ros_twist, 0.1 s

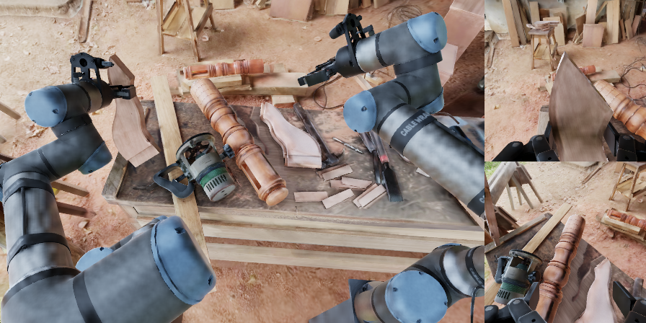R 518 -116 409, 38 61 -69, 78 -62 -12, 88. L 492 424 348, 83 -6 -56, -6 -100 1, 63. Camera -145 30 940, 56 3 -83, 7 -100 1

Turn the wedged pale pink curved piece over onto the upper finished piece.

right_twist: {linear: {x: 0.023, y: 0.115, z: 0.018}, angular: {x: 0.46, y: -0.22, z: 0.29}}
right_gripper: {position: 0.088}
left_twist: {linear: {x: 0.024, y: -0.073, z: 0.163}, angular: {x: -0.08, y: -0.09, z: -0.74}}
left_gripper: {position: 0.024}
